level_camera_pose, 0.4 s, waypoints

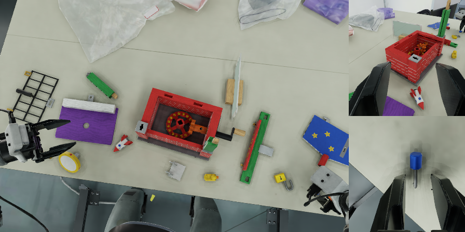R 391 824 -12, -7 99 10, 72 -1 69, 25. L -229 644 123, 93 14 33, 33 0 -94, 45. Camera 837, 0 97 24, 100 0 0
R598706247493599510572499569025 L443661281593514533533500406045

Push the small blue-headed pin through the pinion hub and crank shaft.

R598706247492599509573499569000 L443661281593514533533500406044
